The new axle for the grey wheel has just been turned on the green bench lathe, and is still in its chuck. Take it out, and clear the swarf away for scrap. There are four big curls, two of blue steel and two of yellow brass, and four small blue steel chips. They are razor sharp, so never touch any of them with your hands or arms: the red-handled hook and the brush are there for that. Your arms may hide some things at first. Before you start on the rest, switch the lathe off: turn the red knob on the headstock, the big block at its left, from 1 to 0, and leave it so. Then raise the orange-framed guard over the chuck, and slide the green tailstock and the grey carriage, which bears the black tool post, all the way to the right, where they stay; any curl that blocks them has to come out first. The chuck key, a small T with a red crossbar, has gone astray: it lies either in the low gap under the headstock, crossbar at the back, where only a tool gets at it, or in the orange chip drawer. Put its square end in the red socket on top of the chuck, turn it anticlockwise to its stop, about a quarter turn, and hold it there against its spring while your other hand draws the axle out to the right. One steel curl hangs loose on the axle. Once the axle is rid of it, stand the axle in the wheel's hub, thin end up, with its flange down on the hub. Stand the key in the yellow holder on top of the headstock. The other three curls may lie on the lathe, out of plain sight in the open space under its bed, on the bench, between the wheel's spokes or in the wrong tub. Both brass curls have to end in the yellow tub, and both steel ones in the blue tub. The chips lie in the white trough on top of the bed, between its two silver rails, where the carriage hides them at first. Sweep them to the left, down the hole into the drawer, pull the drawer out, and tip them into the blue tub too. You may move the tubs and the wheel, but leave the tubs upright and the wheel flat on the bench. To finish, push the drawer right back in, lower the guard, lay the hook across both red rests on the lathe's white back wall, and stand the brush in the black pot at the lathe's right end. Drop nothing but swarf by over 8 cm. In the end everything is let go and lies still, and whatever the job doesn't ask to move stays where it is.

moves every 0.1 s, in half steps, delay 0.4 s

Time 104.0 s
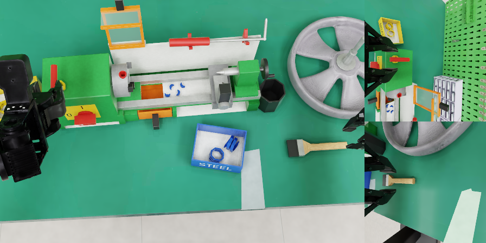C570 R603757335462593496509499400036e625689252 L436704346493562578600500509035e400692238

R490550503500504506500
R484560499500504506500
R486554499
R490548497
R490544497
R494524500
R496508500
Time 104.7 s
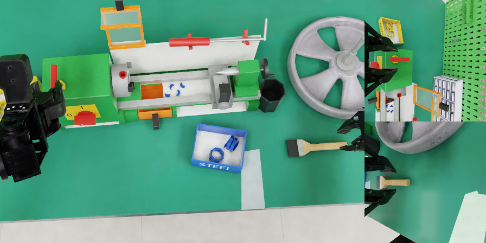C570 R602765336460591498507501400036e622691253 L436704346493562578600500509035e400692238

hold
hold
hold
hold
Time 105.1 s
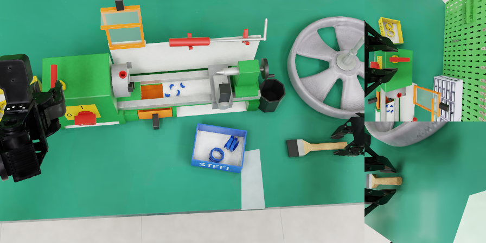C570 R600772335459591497507500400036e619693254 L436704346493562578600500509035e400692238

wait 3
R498500500500500500464
R500500500500500500464
R500500500500500500475
R500500500500500500484
R500500500500500500484
R500500500500500500484
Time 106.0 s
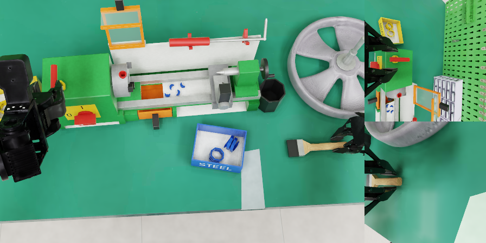C570 R600772336459591497507500400021e619693255 L436704346493562578600500509035e400692238

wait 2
R500470500
R500440500
R498430502506496496490
R492436504510490493490
R476448507521474487490
R467456514531464482490
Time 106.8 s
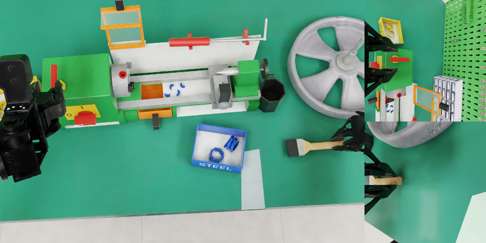C570 R600768336459591497507500400017e620693254 L436704346493562578600500509035e400692238

R447448517537452480490
R433438518543444478490
R420422526547438483490
R412414527547436487490
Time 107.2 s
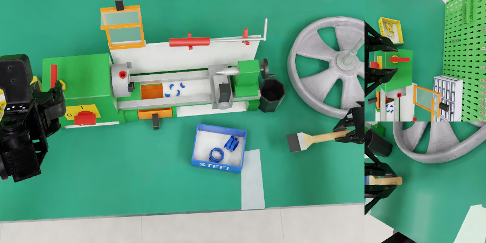C570 R596756338466594504520511403017e625689250 L436704346493562578600500509035e400692238

R410410531546438493490
R408412529542440498490
R406412531542444502490
R402412533542446506490
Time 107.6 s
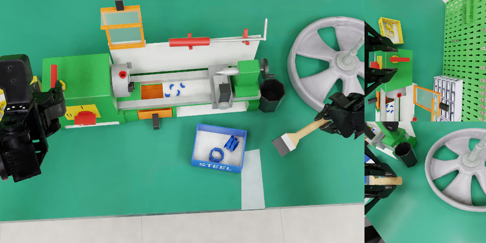C570 R581743343474594522560534427017e628686250 L436704346493562578600500509035e400692238

R402416535544446508490
R400418536545446511490
R396424534549446511490
R394428536553446511490
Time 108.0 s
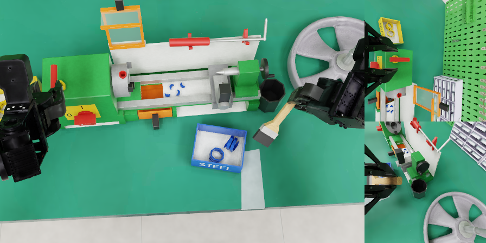C570 R562726348461584537583550473017e625683257 L436704346493562578600500509035e400692238

R396444536554446509490
R437468523534466506490
R435478518534466504490
R455486518528474502490
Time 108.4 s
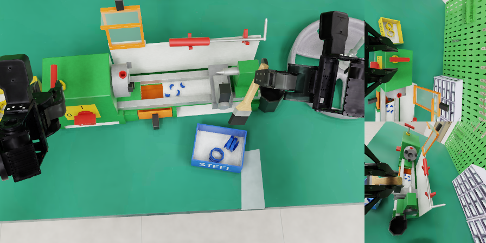C570 R541711356439566544579555527017e619682266 L436704346493562578600500509035e400692238

R441500515534464498490
R432512532554450493490
R431528524551448487490
R447540521543454482490
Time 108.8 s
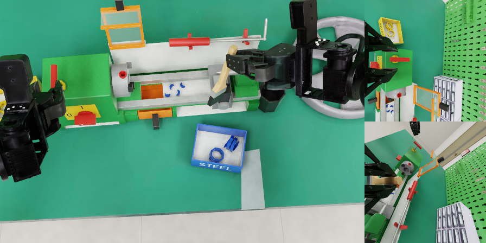C570 R526705361424551541564544563017e613681272 L436704346493562578600500509035e400692238

R465546518533466486490e451508523
R475550515523476489490e453512517
R485554509508488496490
R492558506
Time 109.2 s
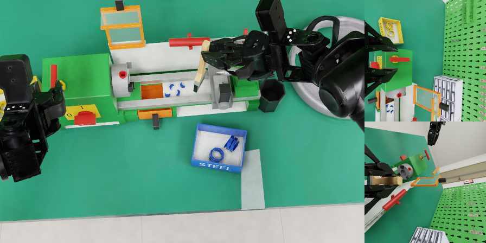C570 R514708367415543530539513591017e606680278 L436704346493562578600500509035e400692238

R496534502
R498516498
hold
hold
